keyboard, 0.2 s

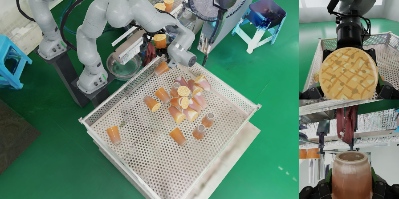R 76 1244 1068, -51 47 72, -82 -1 -57, 69. L 77 1197 1065, 56 18 -81, -82 -2 -57, 88. Camera 1399, 0 88 47, 100 0 0

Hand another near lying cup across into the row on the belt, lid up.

R> x41
